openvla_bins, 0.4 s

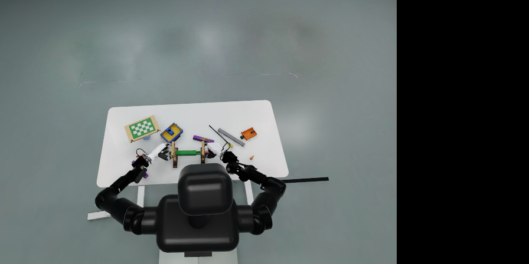R 29 130 1344, -87 25 44, -2 -88 47, 43, tips -45 117 186, -46 179 203, -49 123 148, -68 130 138, -88 137 128. L -151 122 1326, 98 9 18, 0 -88 47, 42, tips 36 105 189, 38 183 200, 43 125 148, 65 130 140, 85 134 133. Camera 1309, 0 -47 -88

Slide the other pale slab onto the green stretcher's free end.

126 128 128 128 128 127 0 128 128 128 128 128 128 128 128 128 128 128 128 128 128 128 128 128 128 128 128 128 0 128 128 128 128 128 128 128 128 128 128 128 128 128 128 128
